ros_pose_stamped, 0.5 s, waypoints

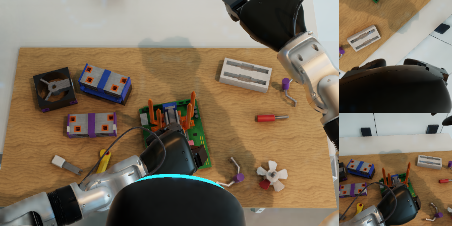R 423 -87 251, 39 25 -89, 46 78 42, 27, tips -30 66 135, -29 100 127, -56 40 57. L 251 10 59, 52 -6 -85, 19 -96 18, 12, tips -1 74 129, 3 92 132, 43 42 57. Camera 0 0 859, 38 4 -92, 9 -100 -1
right_pose: {position: {x: 0.4228, y: -0.0870, z: 0.2505}, orientation: {x: 0.277, y: 0.931, z: 0.182, w: 0.153}}
right_gripper: {position: 0.0267}
right_thumb: {thumb_x: -0.0304, thumb_y: 0.0663, thumb_z: 0.1351}
right_index: {index_x: -0.0291, index_y: 0.0998, index_z: 0.1267}
right_middle: {middle_x: -0.0563, middle_y: 0.0404, middle_z: 0.0568}
left_pose: {position: {x: 0.2513, y: 0.0099, z: 0.0590}, orientation: {x: 0.955, y: 0.118, z: 0.265, w: 0.063}}
left_gripper: {position: 0.0116}
left_thumb: {thumb_x: -0.0007, thumb_y: 0.0737, thumb_z: 0.1292}
left_index: {index_x: 0.0031, index_y: 0.0917, index_z: 0.1315}
left_middle: {middle_x: 0.0435, middle_y: 0.0421, middle_z: 0.0571}

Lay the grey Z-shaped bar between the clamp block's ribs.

right_gripper: {position: 0.0332}
right_thumb: {thumb_x: -0.0303, thumb_y: 0.0665, thumb_z: 0.1351}
right_index: {index_x: -0.0289, index_y: 0.0990, index_z: 0.1265}
left_pose: {position: {x: 0.2590, y: 0.0123, z: 0.0586}, orientation: {x: 0.954, y: 0.120, z: 0.267, w: 0.059}}
left_gripper: {position: 0.0000}
left_thumb: {thumb_x: -0.0006, thumb_y: 0.0738, thumb_z: 0.1291}
left_index: {index_x: 0.0032, index_y: 0.0921, index_z: 0.1317}
